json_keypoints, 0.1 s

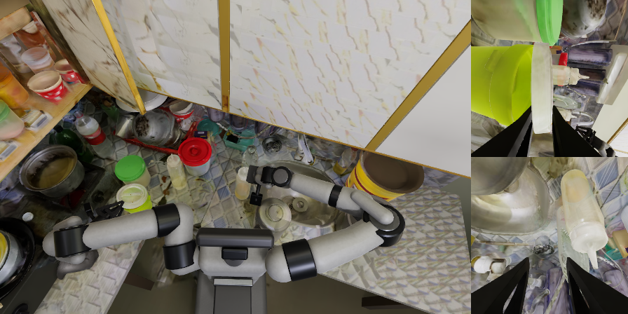R 322 -105 274, 41 -9 -91, 22 98 0, 43. L 234 476 170, 84 -49 -24, 21 -12 97, 20. Camera -149 10 1167, 54 -1 -84, 1 -100 2
{"right": {"points": [272.7, -93.9, 382.9, 315.1, -135.6, 274.0, 329.0, -74.1, 274.0]}, "left": {"points": [133.3, 534.7, 199.2, 238.1, 473.7, 189.1, 229.5, 478.4, 150.4]}}

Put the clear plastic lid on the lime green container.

{"right": {"points": [272.8, -93.9, 382.8, 315.1, -136.0, 273.9, 329.1, -73.7, 274.0]}, "left": {"points": [132.7, 534.9, 200.5, 236.9, 474.3, 187.5, 229.4, 478.5, 154.0]}}
